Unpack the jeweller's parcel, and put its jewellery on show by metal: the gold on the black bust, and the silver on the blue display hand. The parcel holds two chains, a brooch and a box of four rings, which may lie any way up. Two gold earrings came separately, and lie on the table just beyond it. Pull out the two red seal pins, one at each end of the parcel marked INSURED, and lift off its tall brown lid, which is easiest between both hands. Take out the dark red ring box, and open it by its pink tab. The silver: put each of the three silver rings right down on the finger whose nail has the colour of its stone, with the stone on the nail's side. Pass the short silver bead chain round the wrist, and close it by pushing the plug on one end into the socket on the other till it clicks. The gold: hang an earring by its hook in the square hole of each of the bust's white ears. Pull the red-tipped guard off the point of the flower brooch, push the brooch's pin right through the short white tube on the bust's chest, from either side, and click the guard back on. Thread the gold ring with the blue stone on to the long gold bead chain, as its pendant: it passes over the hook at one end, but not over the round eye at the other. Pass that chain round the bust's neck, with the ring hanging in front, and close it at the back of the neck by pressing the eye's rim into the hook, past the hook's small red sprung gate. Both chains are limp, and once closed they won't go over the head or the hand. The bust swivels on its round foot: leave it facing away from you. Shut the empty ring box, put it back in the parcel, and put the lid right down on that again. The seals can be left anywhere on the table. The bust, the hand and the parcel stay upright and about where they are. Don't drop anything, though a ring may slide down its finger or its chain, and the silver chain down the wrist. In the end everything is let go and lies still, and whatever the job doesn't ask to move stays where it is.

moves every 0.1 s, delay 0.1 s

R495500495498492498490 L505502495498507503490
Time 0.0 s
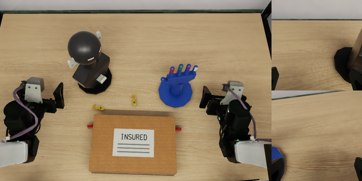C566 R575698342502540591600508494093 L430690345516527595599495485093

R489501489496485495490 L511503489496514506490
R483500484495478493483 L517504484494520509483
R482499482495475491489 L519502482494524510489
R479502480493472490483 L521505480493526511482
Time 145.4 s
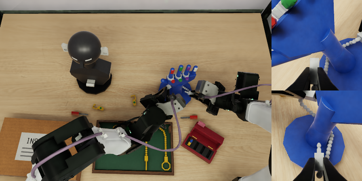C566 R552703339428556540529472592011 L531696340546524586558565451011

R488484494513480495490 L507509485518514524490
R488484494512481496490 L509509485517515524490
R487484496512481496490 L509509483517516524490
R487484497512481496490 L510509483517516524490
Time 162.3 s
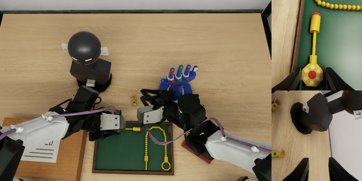C566 R507683331427531561503412548026 L487711308564577501501500400033

L501498500
L501498501
L501498501
L501498502
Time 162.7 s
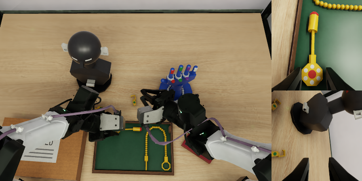C566 R507683331427531561503412548026 L487711308564576500501498400033

L502498502
L502498502
L501498502
L501499502
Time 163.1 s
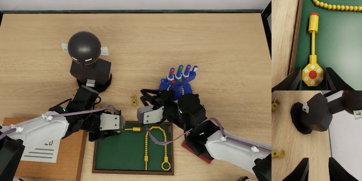C566 R507683331427531561503412548026 L487711308565576500501499400033

hold
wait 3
L500500500500501501479
L500500500500501501479
L500500500500501501486
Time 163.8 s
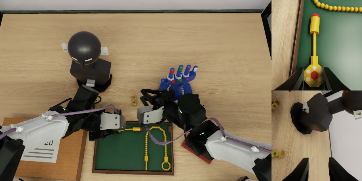C566 R507683331427531561503412548026 L487711308565576500501499400025

L499501499500500501488
L499501499500500500488
L500500499500500500488
L500501499
L500501499
L500500499
L499500499
L498486500503499498490
L497471502505497496490
L487464510513498495490
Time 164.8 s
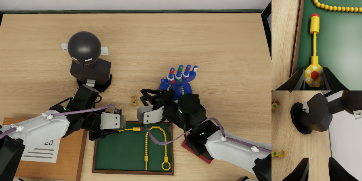C566 R507683331427531561503412548026 L487710308565576500501499400025

L477462517519498496490
L475476515516498498490
L471485515517500501490
L469489516519501502490
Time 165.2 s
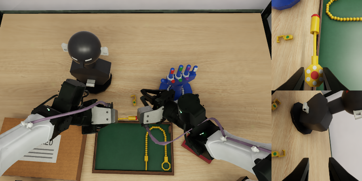C566 R507683331427531561503412548026 L483699314569571514504516401025

L474492514517501502490
R485504502 L474490516519501502490
R471507504 L477489517520502501490
R463509506 L477489518520502501490
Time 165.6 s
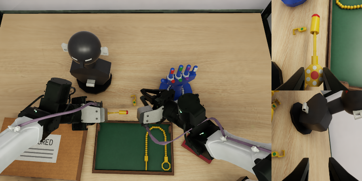C566 R505682331427531561502412547026 L474696319568569525503532405025

R457514505 L475488521522502500490
R459514507499503500500 L476487522524503500490
R462511508499504501500 L478489520523503499490
R461511509499504502500 L478490520524503499490
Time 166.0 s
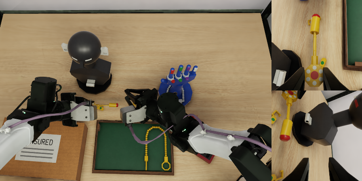C566 R491686332426532559499412547026 L465695325566565538504548412025

R461512508499504502500 L479489521525504499490
R463512508499504502500 L481489520525504499490
R462513507499503502500 L480491521525504499490
R465513506499503502500 L482495520523504499490
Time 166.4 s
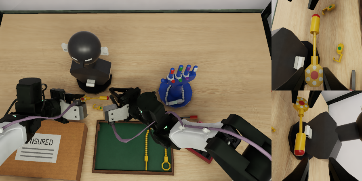C566 R479688334426532560500411546026 L458694331567556549503564423025

R467512506499503502500 L483498518520504499490
R473512504498503501500 L487496515518503499490
R484510501498503501500 L489494513518503499490
R493509500497503501500 L491494511517503499490
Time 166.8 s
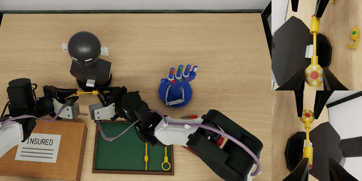C566 R470689336426530561501411545026 L452695336567548556502574433025

R499511499497503500500 L491496510515503500490
R499512499497502499500 L491496508512502500490
R499512498497502499500 L493496507511502500490
R498512498497501499500 L493496506510502499490
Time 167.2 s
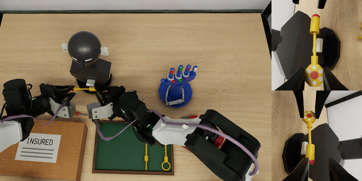C566 R470689337427529562502411545026 L449695339568543560501580440025

R499511498497501499500 L493499505509502499490
R499508498 L493500504509501499490
R499503499 L495499502507501500490
L498497500506501500490
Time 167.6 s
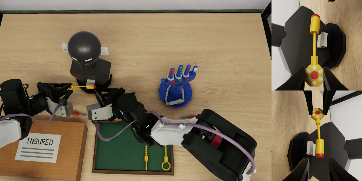C566 R469692336428531562502412547026 L447695341568539562501584446025

L500496500504501500490
L500497499503501499490
L500498498
L499498499
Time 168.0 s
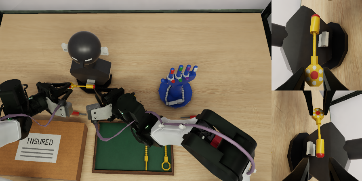C566 R469691336428531562502412548026 L447695342569537562500585448025

hold
hold
hold
L500502499
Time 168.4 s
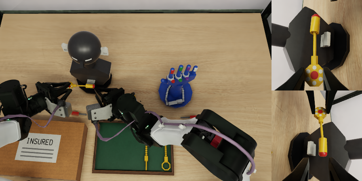C566 R469692336428532562502412548026 L447694342569536563501587450025

hold
hold
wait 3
R495500506501498500500
R491501511502497499500
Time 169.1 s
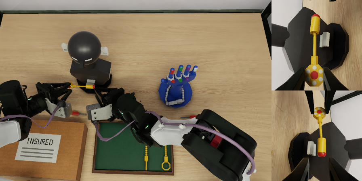C566 R469692336428532562502412548026 L447694341569536563501586450025

R491501511502497499500
R492504510501496498500
R495505509501496497500
R495505511501497497500
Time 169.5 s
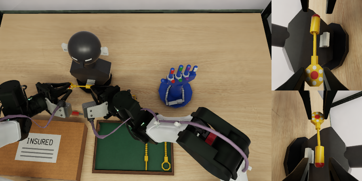C566 R465692338426531560501412547026 L447694341569536563501586450025

R498504510501498497500
R499505508501498497500
R499505508
R498506509
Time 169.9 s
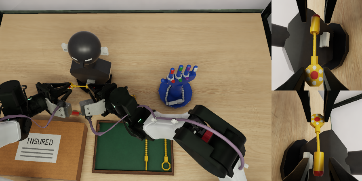C566 R463692340426531559500412547026 L447694341569536563501586450025

R497506510
R500505508
R502503506
R504502505
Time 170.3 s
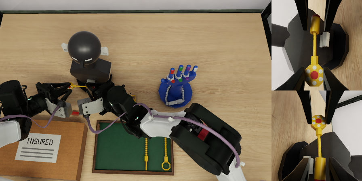C566 R461693341426532559499412547026 L447694341569536563501586450025

R504501505
R504501505
R503501504
R502501502
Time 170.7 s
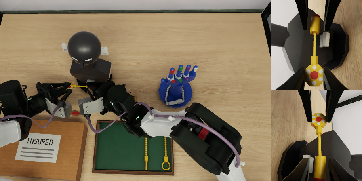C566 R462693343426532559499411546026 L447694341569536563501586450025

hold
hold
hold
hold
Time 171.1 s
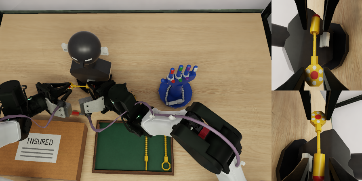C566 R462694343426532559498411546026 L447694341569536563501586450025

R500500500500501501474
R500500500500501501474
R500500500500501501486
R499499500500500501488
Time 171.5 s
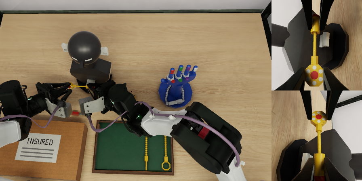C566 R462694343426532559498411546013 L447695341569536562501586449025

R500500499500500501488
R500499500500500501488
R500499499
R500499499
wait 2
R502500501500501500490 L498500501500499501490
R505501503 L495501502500498501490
R505501503 L495501502
R507502504500502499490 L492501503500497502490
R509502505500503499490 L491502503500497502490
R510502505500503499490 L491502503500497502490
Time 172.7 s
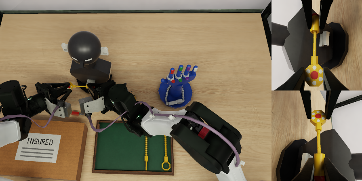C566 R462694343425532559498411546013 L446695341569536563501586449025

R512503507500504499490 L488502504500496502490
R515504509500505498490 L486503506500495503490
R515504509500505498490 L486503506500495503490
R514504508500505498490 L488502506500495504490
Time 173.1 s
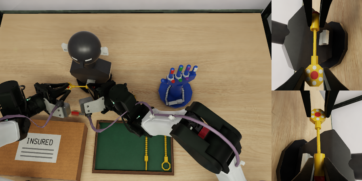C566 R463694343426532559498411546013 L444695342568536564503585448025

R511502506500504499490 L494501505501498503490
R507501503 L497500504501499503490
R506500503 L497499504502499503490
R506500503 L497499505502499503490
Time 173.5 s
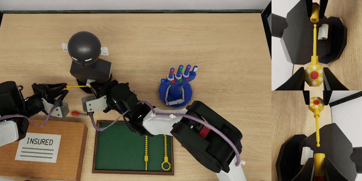C566 R464695344427533560498411546013 L443696341567538564503585447025

R506499503 L497498505502499503490
R505499502 L498498504502499502490
R503496502 L499497504
R500495501 L500497503
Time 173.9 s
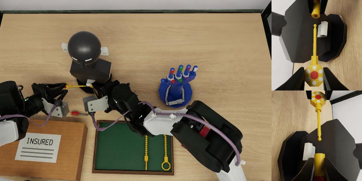C566 R466696345429534561498411546013 L442696342565539565502585447025

R499494500 L500497502
R499495500 L501497501
R499495500 L501498500
R499495500 L501498500
R499495500 L501498500
R499495500 L501498500
R499495500 L501498500
R499495500
R499495500
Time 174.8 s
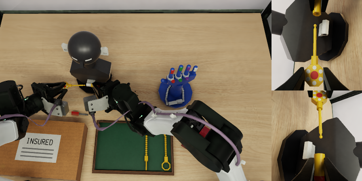C566 R466696345429534562498411546013 L442696343565539566502585448025

R499497500
R499498500
hold
hold
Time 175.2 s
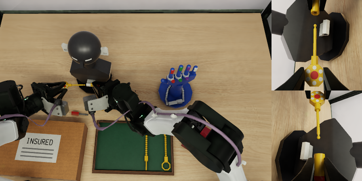C566 R466695345429533562499411546013 L442696343565538566502586449025

R505506499500500501490 L495506504500505500490
R509511499500500502490 L490511507500509500490
R510513499 L489512507500509500490
R510517501499499502490 L491517504498509499490
R507519503 L498518499497509498490
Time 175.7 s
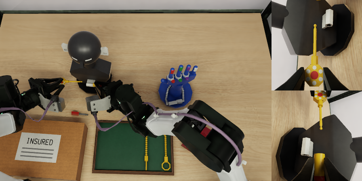C566 R468695346429531563501411545013 L438697347567538564498587451025

R506522502499499502490 L501517500497509498490
R505527500 L500515499497507497490
R503532500497499499490 L501512498497505497490
R501533500496499497490 L503511498497504497490
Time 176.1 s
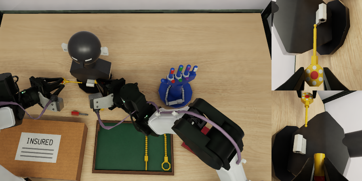C566 R469695347427526564505410543013 L438700349570538561495587451025

R501531502496499497490 L504511500497503497490
R500529504496499498490 L504511501497503497490
R499526505497499498490 L505510501498503498490
R498523504497499498490 L505506500498503498490
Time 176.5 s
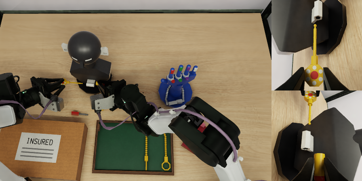C566 R470698348428528563504410544013 L438703349570539560495586450025

R497518502 L504504499499502498490
R497516500 L504503498499502498490
R498516500 L504504498499502498490
R498517500 L504505497498502498490
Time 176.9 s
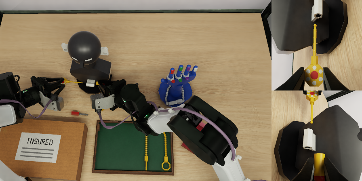C566 R470699348428528563504410544013 L438703350570538560495587451025

R498516500 L504505496497502497490
R499512500 L504505496497502497490
R500505500 L503503497498502498490
L502501498
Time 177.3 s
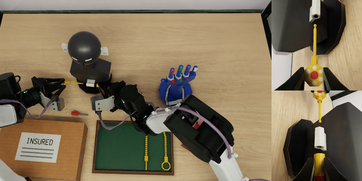C566 R470704348428531562502411546013 L439704350571538559495586450025

R500498500 L502500499
hold
hold
hold
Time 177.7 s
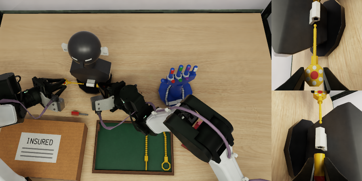C566 R470704348428531562502411546013 L439704349572538558495586450025

hold
hold
R498497500 L502501499499499500490
R495496499 L504501499500498500490
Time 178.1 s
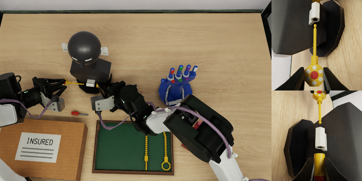C566 R470704348428531562502411546013 L439704349572538558495586449025

R494496499500501500490 L505501499
R494496499 L503501499
R496499498 L500502498500497501490
R498502498 L498504497499496501490
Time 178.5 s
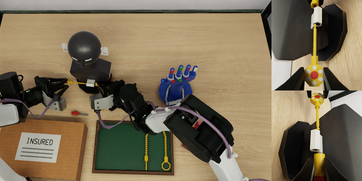C566 R469702349427529562503411546013 L441703350573537557496586450025

R499502498 L497504497499496501490
R499502497 L497504498500497502490
R499502497 L497504498500497502490
R498502497 L497503499500497502490
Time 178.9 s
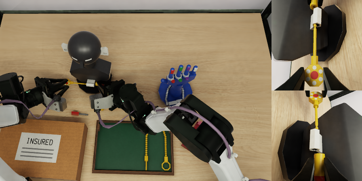C566 R469703349428530563503411546013 L441704349573537557497586449025

R498500497 L497501500500497502490
R499499499 L498499501
L499497502
R500497501 L500497501
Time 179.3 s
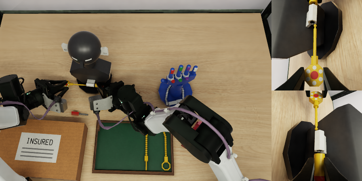C566 R468704348428531562502412547013 L440705349571539559497585448025

R500497501 L500496501
R500497501 L501496500
R500497501 L501497500
R500497501
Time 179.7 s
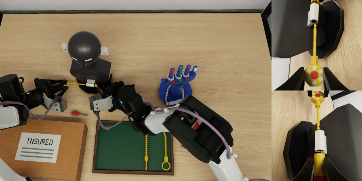C566 R468704348428531562502412547013 L440704349571538560496586449025

R500497501
R500497501
R500498500
R500498500
R500498500
R500498500
R500498500
R500498500
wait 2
R500498500 L503501499500501500490
R499497499 L506501499
R499497499 L508501499500502500490
R499497499 L509501500500502500490
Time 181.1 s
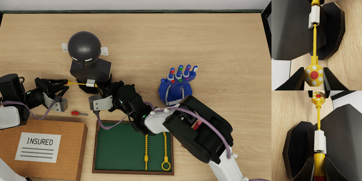C566 R468703348428531562502411546013 L442704349571538559496586449025

R499498499 L506501501
L504501501
L502501501
hold
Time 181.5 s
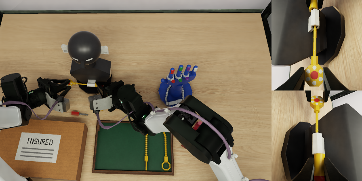C566 R468703348428531563503411546013 L443704349572538558495586449025

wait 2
R500501498 L503501501500501500490
R501502498 L506501501
R501502498 L507501501
R501502498 L505501501
R501502498 L502502501
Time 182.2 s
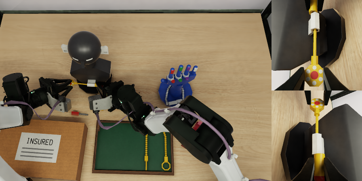C566 R468703348428530563503411546013 L445704349572539557494586449025

R501502498
R501502498
R501502498
R501502498
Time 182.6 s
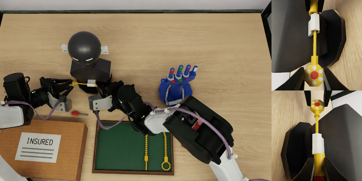C566 R468703348428531563503411546013 L445704349572538557495586449025

R501501499
hold
hold
hold
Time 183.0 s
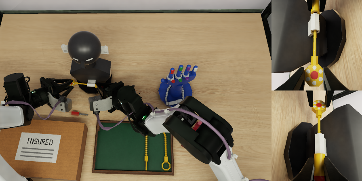C566 R468703348428531562502411546013 L445704349573538557495586449025

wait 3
R502500501 L502500499499499500490
R502501501 L504501498499497500490
R502501501 L505501497499496500490
R501500501 L506501496500494500490
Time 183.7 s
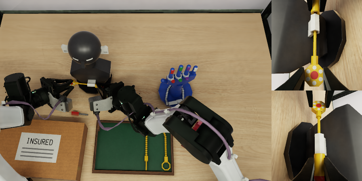C566 R468703347428531562502411546013 L446704349573538557495586449025

L506500496500493500490
L505500496500493500490
L504500497499495501490
L501500498499496501490
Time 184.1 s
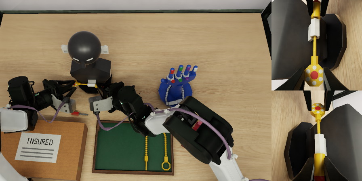C566 R468703347428531563502411546013 L448704348570536561499586450025

L501500498499497502490
L501500498499498502490
hold
hold
